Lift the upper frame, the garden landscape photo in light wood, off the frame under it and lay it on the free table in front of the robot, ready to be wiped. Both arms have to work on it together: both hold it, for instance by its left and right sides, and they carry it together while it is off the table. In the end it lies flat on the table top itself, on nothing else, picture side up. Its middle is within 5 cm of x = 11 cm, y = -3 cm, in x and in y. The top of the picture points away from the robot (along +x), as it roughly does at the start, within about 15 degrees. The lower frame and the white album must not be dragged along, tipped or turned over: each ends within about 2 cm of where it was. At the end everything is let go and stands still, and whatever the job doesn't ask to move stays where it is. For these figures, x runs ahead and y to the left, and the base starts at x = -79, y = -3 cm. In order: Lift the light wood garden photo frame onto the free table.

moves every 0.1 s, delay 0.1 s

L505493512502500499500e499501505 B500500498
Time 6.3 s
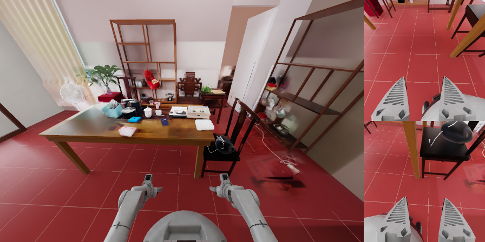C532 R567714350508587549600492497118e549607231 L444714347500587549600502497119e433607233 E500533

L519471544507500495500e497501518
L538438584514502490500e493501536
L551404613520503487500e490499551
L531431576514502492500e493499535
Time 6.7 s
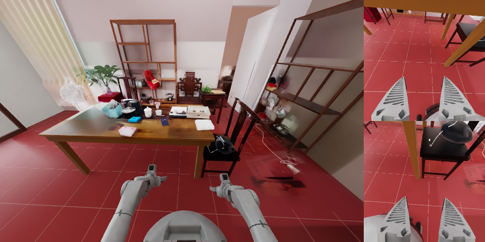C532 R567714350508587549600492497118e549607231 L455699368509580559600492495119e431607240 E500533

L536417576515503491500e492495539
L556385587519506487500e490491552
L538410566515505492500e493492539
L534409555514505492500e492489538
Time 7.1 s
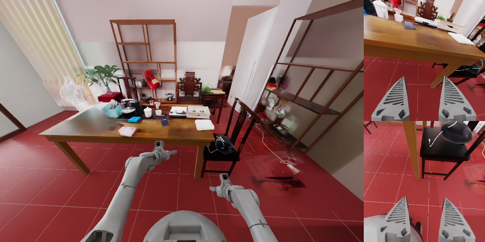C532 R567713350509587549600492496118e549607231 L474664399525563574597478487119e428605258 E500533

L546396550514507490500e491486542
L544391546515507491500e492484542
L526428527510505495500e494488527
L510469511504502498500e497494512
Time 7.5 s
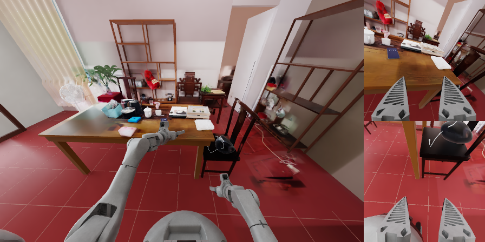C532 R567713350508587549600492497118e549607231 L489631414537547580592470475119e426601271 E500533

L502490504
L502498501
L502499500
L502500500
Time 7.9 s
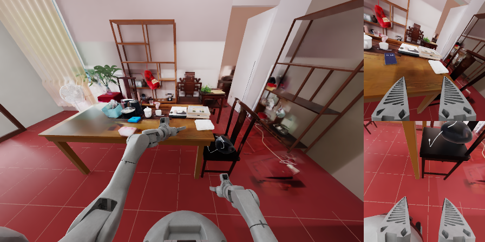C532 R567713350508587549600492497118e549607231 L491623417539544581591469473119e425599274 E500533

hold
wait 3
R498496508501500501500e502501504
R492482530505500504500e506502512
R484459560510499508500e512503524
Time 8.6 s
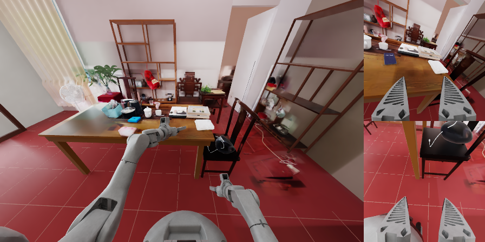C532 R566712352507587550600494496118e550607232 L491623417539544581591469473119e425599274 E500533

R478435585515497510500e518504535
R472413599518496512500e523502543
R467396602519494514500e526499549
R466382597520493514500e527495553
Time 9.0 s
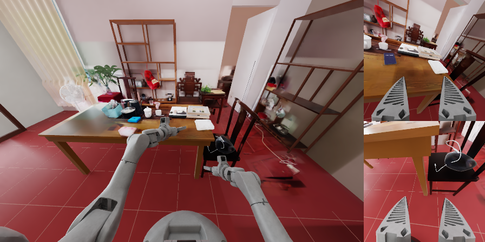C532 R556685383492575566599510500118e557608244 L491623417539544581591469473119e425599274 E500533

R465376584519492513500e526491551
R467380568517491511500e524488547
R472393551515492509500e521487541
R477415534512493507500e517489531
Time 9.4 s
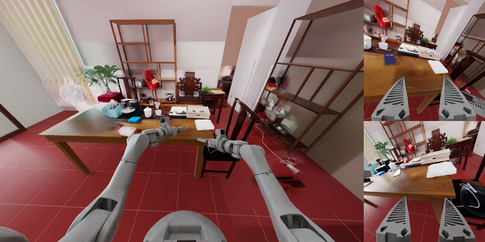C532 R543639413472554579595527515118e567605261 L491623417539544581591469473119e425599274 E500533

R487446519507496504500e510492519
R494475509503498501500e505496510
R497493503
R497499500
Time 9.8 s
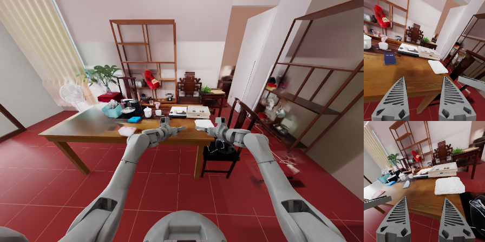C532 R538620419466545582593529522118e571602268 L491623417539544581591469473119e425599274 E500533

R498500500
R497500500
R498500500
hold
hold
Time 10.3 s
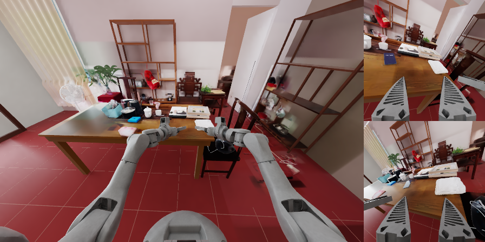C532 R538620419466545582593529523118e571602269 L491623417539544581591469473119e425599274 E500533

hold
B505500499
B510499499
B515498498
B519497498
B521497498
B521496498
B521496498
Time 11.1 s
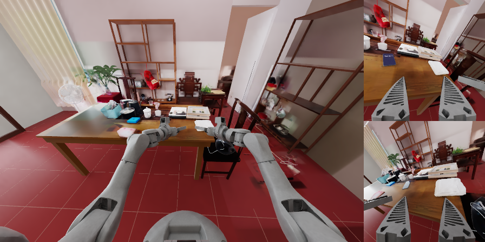C533 R538625420465545582593529523118e571608269 L492628417539544581591469473119e426605274 E500533

B521496498
B521496497
B522496497
B522496498
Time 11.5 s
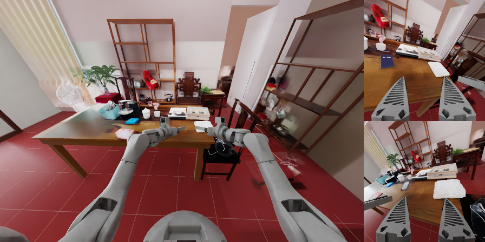C534 R538622418464545582593529524118e573605268 L492625415538544581591469474119e427601271 E500533

B522496498
B522496498
B521496497
B521496497
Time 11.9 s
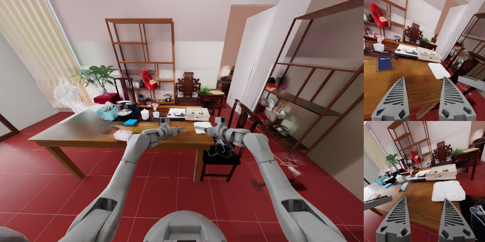C533 R542622420464545582592529524118e578605270 L496625417538544582591469474119e432602272 E500533

B521496497
B521496498
B522496498
B522496498
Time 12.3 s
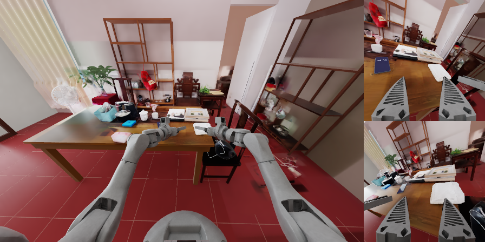C533 R539622418464545582593529524118e574604268 L493625416538544581591469474119e429601271 E500533

B522496498
B522495497
B522495497
B521495497
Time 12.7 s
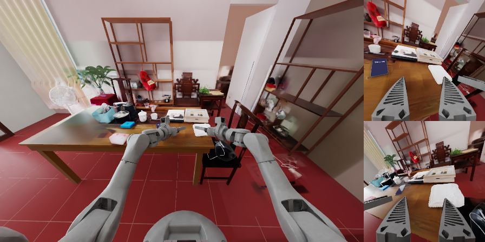C533 R542618419464545582592529524118e578601269 L496621416538544582591469474119e432598272 E500533

B521496498
B521496498
B521496498
B522496498
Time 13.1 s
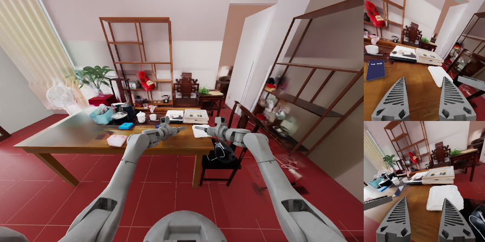C533 R543622414464545582592529524118e579604264 L497625411538544582592469474119e434601266 E500533

B522496497
B522496498
B522496498
B522496497
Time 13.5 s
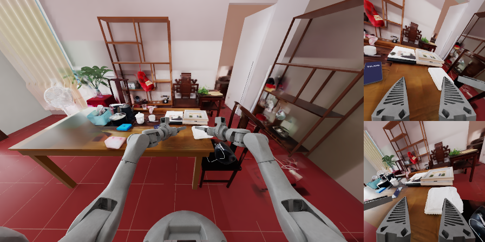C533 R543620416463545581592529525118e580602266 L497623412537544582592469475119e435599267 E500533

B521496497
B521496497
B521496498
B521496498
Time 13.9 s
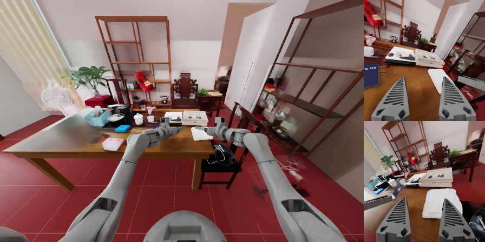C533 R544624415463545581592529525118e581606266 L497627412537544582592469475119e435603267 E500533

B522496498
B522496498
B522496497
B522496498
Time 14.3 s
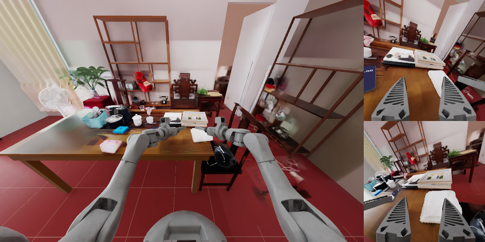C533 R541622419464545582593529524118e576604269 L495625416538544581591469474119e430601272 E500533

B522496497
B521496498
B521495498
B521495497
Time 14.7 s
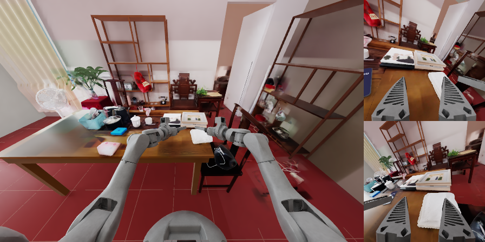C533 R540622419463545581592529525118e577605269 L494625416537544582592469475119e431602271 E500533

B522495497
B522496498
B522496498
B522496498
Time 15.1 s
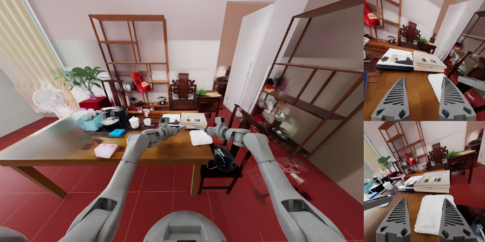C533 R541620421464545582592529525118e576603271 L494623418538544582592469474119e431599273 E500533

B522496497
B521496497
B521496497
B521496498
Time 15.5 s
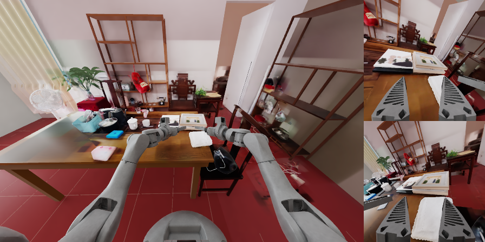C533 R540625424465545582593529524118e574607273 L493628421539544581591469473119e428604277 E500533

B521496498
B522496498
B522496498
B522496498
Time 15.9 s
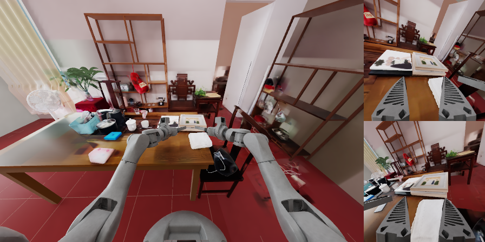C533 R541620419464545582593529524118e576603269 L494623416538544581591469474119e430600272 E500533

B522496498
B522496497
B522496497
B521496497
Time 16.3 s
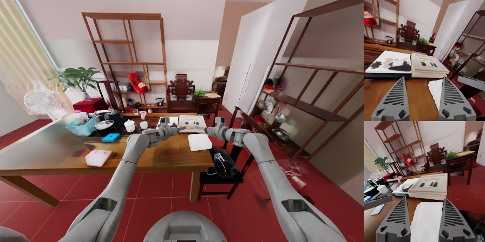C532 R541619420465545582593529524118e575602270 L494622417538544581591469474119e430599273 E500533

B521496498
B521496498
B521496498
B522496498
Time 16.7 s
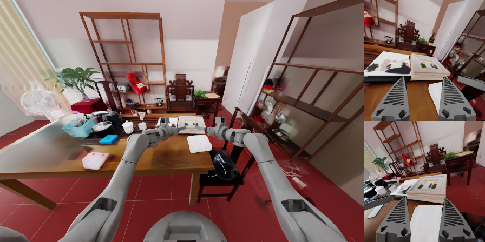C534 R544626417465545582593529524118e578608267 L497629414538544581591469474119e433605270 E500533

B522496497
B522496497
B522496497
B522496498
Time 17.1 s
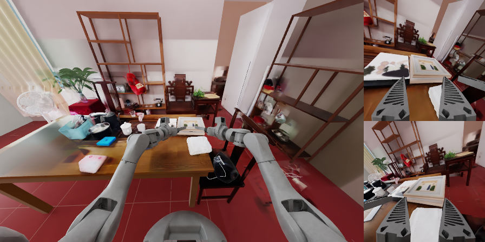C533 R541621415464545581592529525118e578603265 L495624412537544582592469475119e432600267 E500533

B522496498
B522496498
B521495497
B521495497
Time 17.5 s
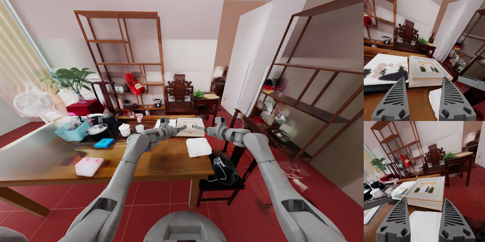C533 R540624419464545582593529524118e575607269 L493627416538544581591469474119e429604272 E500533

B521496498
B521496498
B522496498
B522496497
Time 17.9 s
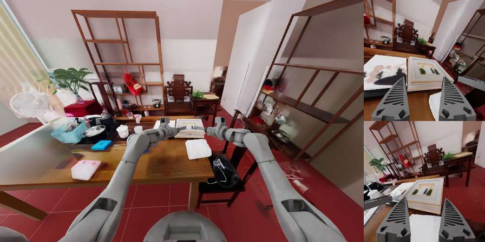C533 R542624419464545582592529524118e577606269 L495626416538544582591469474119e432603272 E500533

B522496497
B517497498
B512497499
B507498500
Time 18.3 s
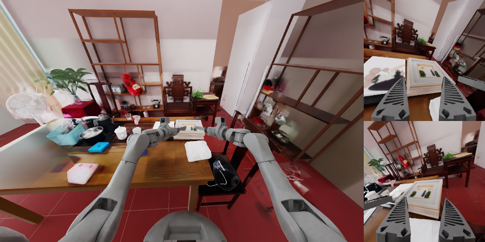C532 R539619420465545582593529523118e573602269 L493622417539544581591469473119e427599273 E500533

hold
hold
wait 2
R499502506 L501501506
R499503512 L501503511
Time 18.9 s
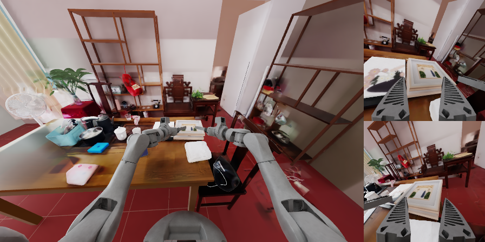C533 R539621419465546582593529523118e573603268 L493624416539544581591469473119e427600272 E500533

R499502515 L502503515
R500502516 L501502516
R499502516 L502501516
R499502516 L502501516
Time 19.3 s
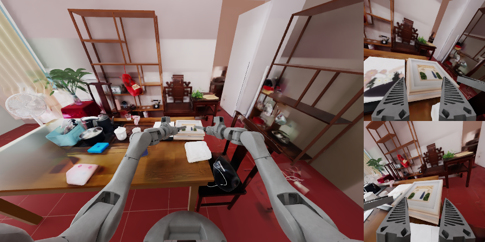C533 R538623423465546582593530523118e572602272 L493626421539544581591469473119e428598276 E500533

R500501516 L502502516501501500500
R500501516501501500500 L501502516
R499501516 L500502516
R498502515 L500502516
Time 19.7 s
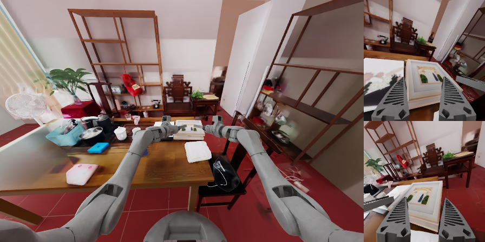C533 R538624428465546582593530523118e572600276 L494627426540544580591469472119e428596281 E500533

R499502516 L501502516
R499502516 L502501517
R499502516500501500500 L502501517500501500500
R499501515 L502501516
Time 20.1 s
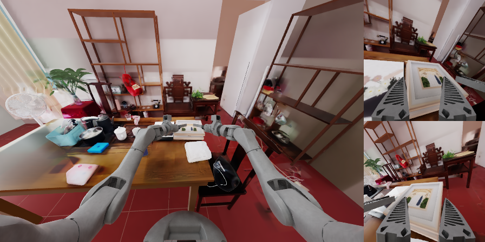C533 R537626434465546582593530522118e570598281 L495629432540544580591469472119e429593286 E500533

R499501515 L501501515
R499501513 L501500513
R499500511 L501500511
R499500510 L501500510
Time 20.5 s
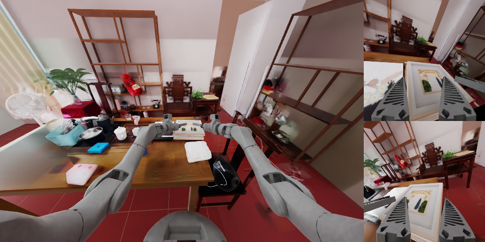C533 R537627439466546582593531522118e568595285 L495630437540544580591469472119e430589291 E500533

R499500510 L502500510
R499501509501501499500 L502500509
R499500508 L502500508
R499501508 L501500508
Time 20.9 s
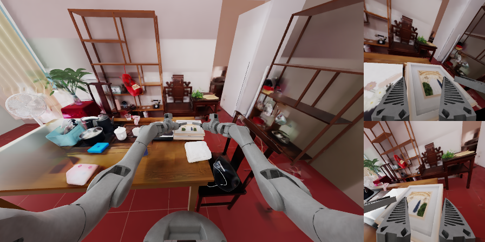C533 R537628442466546582593530521118e567594287 L496631441540544580591469472119e431587294 E500533

R500500508 L501500507
R499500507 L501500507
R499500506 L501500506
R500500505 L501499505
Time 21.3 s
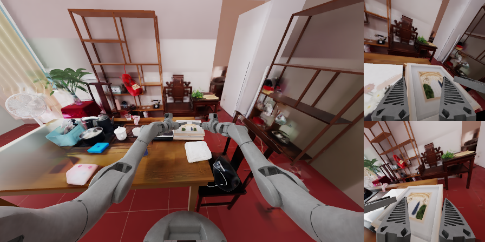C533 R536629445467546582593530521118e566592289 L496632443540544580591469472119e432586296 E500533

R500500505 L501499505501501500500
R499500504 L501500505
R499500504 L500500504
R499500504 L500500504
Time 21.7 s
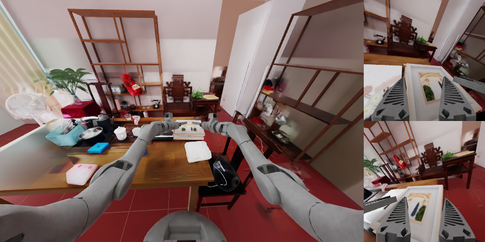C533 R536629446467546582593530521118e566592290 L496632444541544580590468471119e432584297 E500533

R500500504 L501500504
R499499504 L501500503
R499499504 L501499503
R499500503 L501500503
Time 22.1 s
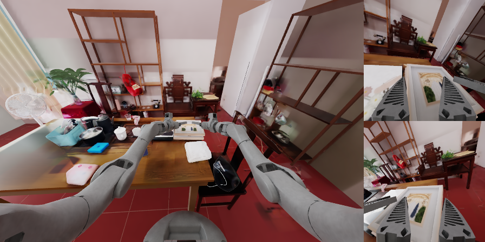C533 R536629447467546582593530521118e566591291 L496632445541544580590468471119e433583298 E500533

R500500503 L501500504
R500500503 L501500504
R499500504 L501499504
R499500504 L502499503
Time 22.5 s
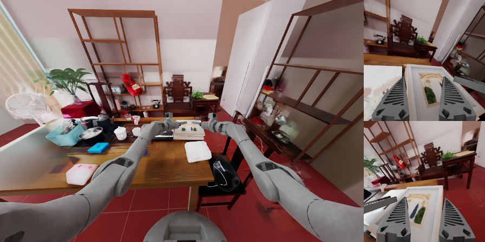C533 R536630448467546582593530521118e565590292 L496633446541544580590468471119e433583299 E500533

R499500504 L502499503
R499499503 L501499502
hold
hold
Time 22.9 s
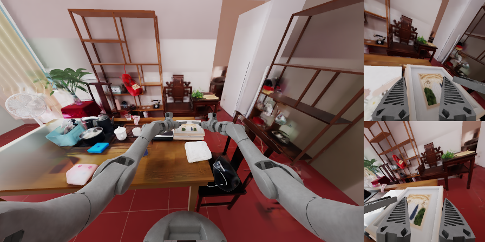C533 R536630449467546582593530521118e565589293 L497633447541544580590468471119e433582300 E500533

hold
hold
hold
hold
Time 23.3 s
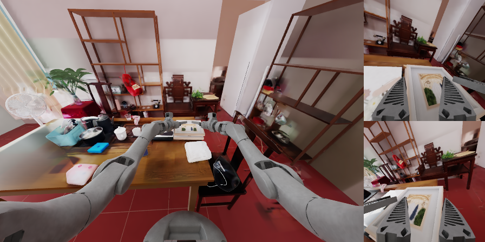C533 R536629449467545583593530521118e565589293 L496632447541544580590469471119e433582300 E500533

hold
R500507500 L500507500
R500513499 L500513500
R501516498 L500517499499501500500
R501517497500501500500 L500516499
R500519497 L499515499
